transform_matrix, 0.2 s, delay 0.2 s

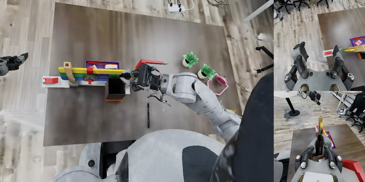R 342 101 301, 25 92 -29, 97 -23 8, 8. L 435 489 269, 81 -16 -56, -19 -98 0, 86. Camera 141 208 875, 24 -26 -94, -6 -96 26
right matrix: -0.009 0.969 0.247 0.342 0.306 -0.233 0.923 0.101 0.952 0.084 -0.294 0.301; gripper: 0.008
left matrix: 0.553 -0.188 0.812 0.435 -0.103 -0.982 -0.158 0.489 0.827 0.004 -0.562 0.269; gripper: 0.086

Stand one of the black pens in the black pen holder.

right matrix: -0.011 0.965 0.263 0.343 0.176 -0.257 0.950 0.124 0.984 0.057 -0.167 0.307; gripper: 0.000
left matrix: 0.553 -0.186 0.812 0.435 -0.102 -0.982 -0.156 0.489 0.827 0.003 -0.562 0.269
